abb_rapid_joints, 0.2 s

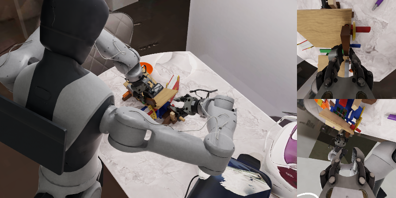R joints -23 -19 12 -88 87 41 49, 406 -212 209, 10 89 -45, -84 -16 -52, 31. L joints -30 -96 55 -81 2 -19 -13, 435 -48 127, 13 -31 -94, -95 23 -21, 15. Camera -613 -669 1398, 60 35 -72, 50 -87 0
T_ROB_R: MoveAbsJ [-22.9,-19.2,12.1,-88.0,87.4,40.7,48.7], vmax, fine, tool0;
T_ROB_R: g_MoveTo 30.7;
T_ROB_L: MoveAbsJ [-29.9,-96.3,55.4,-81.0,2.1,-19.2,-12.7], vmax, fine, tool0;
T_ROB_L: g_MoveTo 14.7;

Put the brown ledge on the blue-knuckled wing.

T_ROB_R: g_MoveTo 32.3;
T_ROB_L: MoveAbsJ [-29.3,-96.7,55.6,-80.7,2.2,-18.9,-12.8], vmax, fine, tool0;
T_ROB_L: g_MoveTo 0.0;
